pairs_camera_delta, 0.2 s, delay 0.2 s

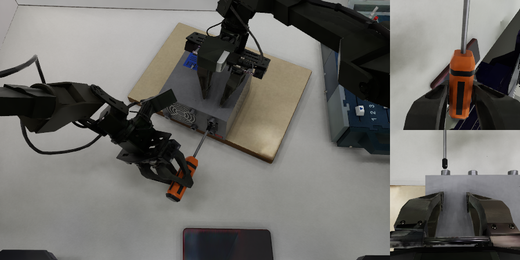R 40 -71 649, -21 77 60, -90 -40 20, 30. L -28 88 598, 67 62 42, 58 -7 -82, 24. Camera 677, -4 -44 -89

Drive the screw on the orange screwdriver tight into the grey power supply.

R: position x=+0 y=+13 z=+10 rotation rx=-1.5 ry=+0.7 rz=-0.9 grip=+1 | L: position x=+3 y=-7 z=+2 rotation rx=-0.3 ry=-0.4 rz=-0.1 grip=-24
